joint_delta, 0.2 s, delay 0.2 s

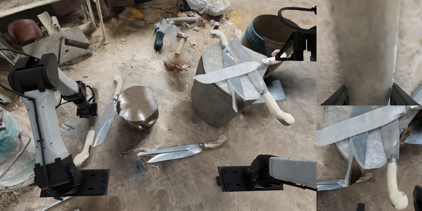R joints -14 78 99 -85 -7 -12, 275 -347 554, 45 1 -89, 0 -100 -1, 98. L joints 15 153 76 -13 -1 8, 357 396 20, 0 1 -100, 13 -99 -1, 45. Camera -23 45 820, 49 -4 -87, -3 -100 3

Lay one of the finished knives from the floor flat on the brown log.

L500347452386500501455
